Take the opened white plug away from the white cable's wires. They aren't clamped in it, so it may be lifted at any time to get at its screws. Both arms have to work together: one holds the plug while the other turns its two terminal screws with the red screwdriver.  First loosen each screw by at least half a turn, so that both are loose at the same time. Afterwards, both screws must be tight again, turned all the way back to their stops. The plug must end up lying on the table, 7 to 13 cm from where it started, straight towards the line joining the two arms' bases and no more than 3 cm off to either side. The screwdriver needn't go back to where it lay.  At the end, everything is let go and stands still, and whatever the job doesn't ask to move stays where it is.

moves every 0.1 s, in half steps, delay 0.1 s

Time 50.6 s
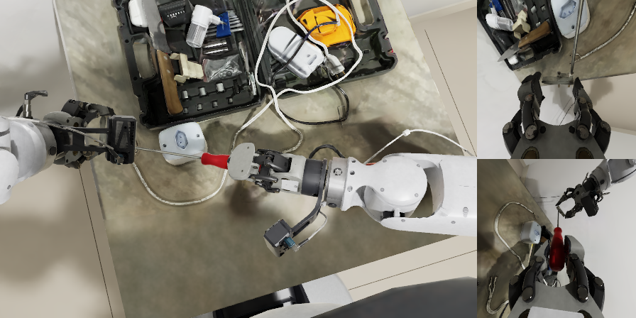C580 R495660277404520518486406532025e632626254 L440671294528588538490542410057e397577205

R498498498421514516490
R498498498420516518490
R498498498420516518490
R498498498420516518490
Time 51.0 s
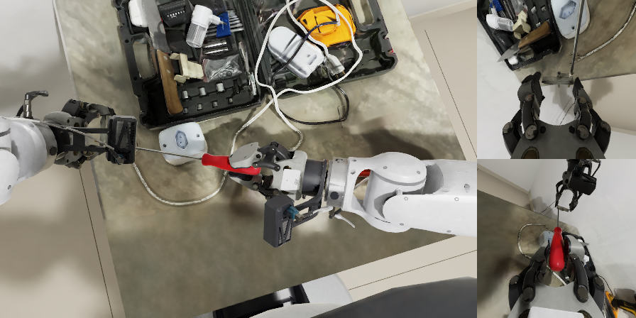C580 R495660277403519518503440580025e632627253 L441671294528588538490542410057e397577205

R498496500422514518490
R498496500422514518490
R498496500420516518490
R496498499420516518490
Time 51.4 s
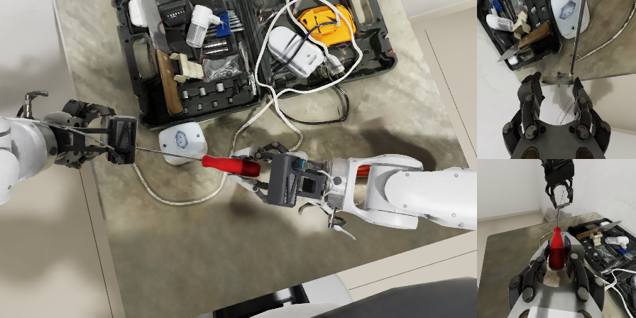C580 R495660277403517518518497598025e632629251 L441671294528588538490542410057e397577205

R498498500422516518490
R498498502422516518490
R498498502420516518490
R498498502420516518490
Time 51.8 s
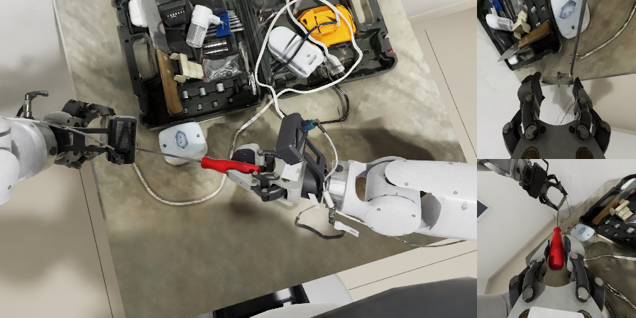C580 R495660277403516520525554580025e632631250 L441671294528588538490542410057e397577205

R500498502420516518490
R500498500421516516490
R500498500421516516490
R500498500420516518490
